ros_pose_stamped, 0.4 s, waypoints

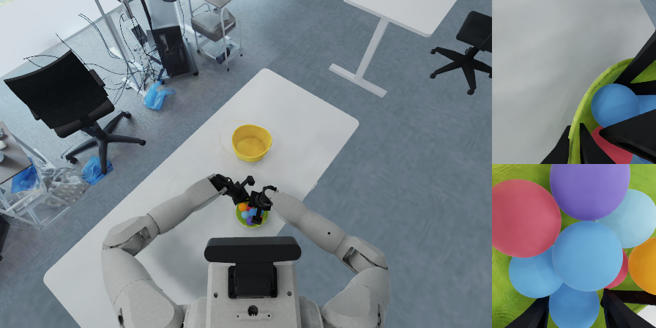R 502 -38 49, 18 21 -96, 22 94 25, 44. L 530 -3 41, -6 -63 -78, -89 -32 32, 7. Camera 37 13 1322, 47 0 -88, -1 -100 0
right_pose: {position: {x: 0.5021, y: -0.0381, z: 0.0492}, orientation: {x: 0.121, y: 0.983, z: 0.116, w: 0.077}}
right_gripper: {position: 0.0443}
left_pose: {position: {x: 0.5295, y: -0.0027, z: 0.0411}, orientation: {x: 0.798, y: -0.502, z: 0.151, w: 0.297}}
left_gripper: {position: 0.0073}

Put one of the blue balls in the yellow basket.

right_gripper: {position: 0.0313}
left_pose: {position: {x: 0.5296, y: -0.0026, z: 0.0411}, orientation: {x: 0.798, y: -0.502, z: 0.152, w: 0.296}}
left_gripper: {position: 0.0000}
